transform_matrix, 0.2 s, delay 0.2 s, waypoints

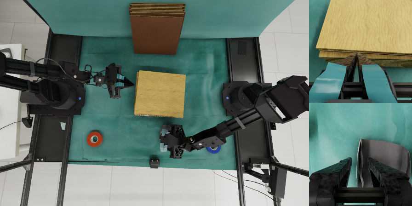R -219 -67 23, -2 46 -89, 100 -6 -5, 27. L 50 112 101, 1 -86 -51, -100 1 -4, 0. Camera -162 16 794, 17 -2 -98, 0 -100 2
right matrix: 0.078 0.997 -0.017 -0.219 0.888 -0.062 0.455 -0.067 0.453 -0.051 -0.890 0.023; gripper: 0.027
left matrix: -0.036 -0.999 0.013 0.050 -0.515 0.007 -0.857 0.112 0.857 -0.037 -0.514 0.101; gripper: 0.000

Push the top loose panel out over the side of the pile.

right matrix: 0.074 0.997 -0.021 -0.221 0.889 -0.056 0.455 -0.068 0.452 -0.053 -0.890 0.025; gripper: 0.030
left matrix: 0.021 -0.999 0.040 0.029 -0.508 -0.045 -0.860 0.114 0.861 -0.003 -0.508 0.096
